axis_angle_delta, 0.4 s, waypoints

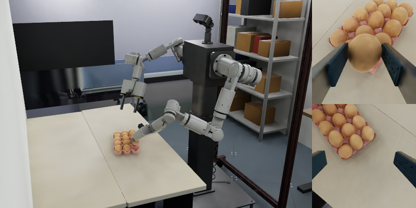R 488 -87 175, 36 31 -88, 64 -77 -1, 94. L 524 183 99, 34 -70 -63, -91 -41 -3, 44. Camera 954 1672 870, -33 -88 -34, -94 35 0

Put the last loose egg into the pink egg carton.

right position: -0.2 0.0 -0.3; rotation: 0.61 0.54 0.58 0.5; gripper: 9.4
left position: 0.1 -1.6 1.1; rotation: -0.82 -0.04 0.58 17.0; gripper: 4.2
